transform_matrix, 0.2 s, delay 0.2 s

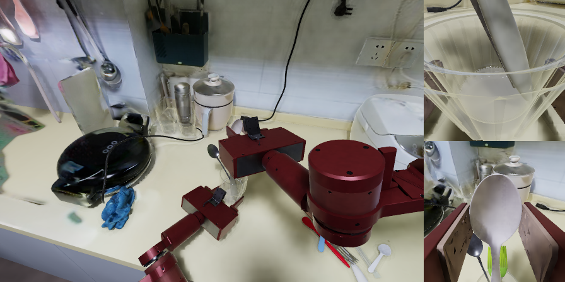R 778 -54 268, 92 32 -24, 33 -95 0, 31. L 777 -53 24, 72 -65 -26, -67 -74 -1, 66. Base. Camera 396 3 550, 77 1 -64, 1 -100 0
right matrix: 0.224 0.326 0.919 0.778 0.075 -0.945 0.317 -0.054 0.972 -0.002 -0.236 0.268; gripper: 0.031
left matrix: 0.187 -0.670 0.718 0.777 -0.181 -0.742 -0.645 -0.053 0.965 -0.010 -0.260 0.024; gripper: 0.066
base: 0.000 0.000 0.000

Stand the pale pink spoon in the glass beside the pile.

right matrix: 0.207 0.321 0.924 0.780 0.065 -0.947 0.314 -0.044 0.976 -0.005 -0.217 0.207; gripper: 0.000
left matrix: 0.187 -0.670 0.718 0.777 -0.181 -0.742 -0.645 -0.052 0.965 -0.010 -0.260 0.024; gripper: 0.051
base: 0.000 0.000 0.001
